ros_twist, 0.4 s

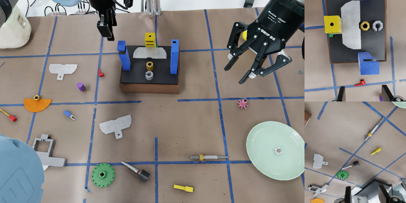R 455 -202 351, -35 42 -84, -80 -60 2, 43. L 686 124 254, -1 0 -100, -100 7 1, 57. Camera 177 -28 802, 42 4 -91, -1 -100 -5

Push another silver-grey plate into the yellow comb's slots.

right_twist: {linear: {x: 0.000, y: 0.000, z: 0.000}, angular: {x: 0.00, y: 0.00, z: 0.00}}
right_gripper: {position: 0.043}
left_twist: {linear: {x: 0.001, y: -0.002, z: -0.001}, angular: {x: 0.00, y: 0.00, z: 0.00}}
left_gripper: {position: 0.057}
